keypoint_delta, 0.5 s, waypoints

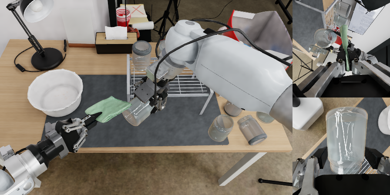R 15 628 415, -31 95 -2, -71 -22 67, 74. L -107 529 316, 66 16 73, -22 -90 39, 6. Camera 857, 3 81 58, 100 -4 0

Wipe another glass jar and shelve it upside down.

R481473485471492529525508471 L503502503502505496499494501
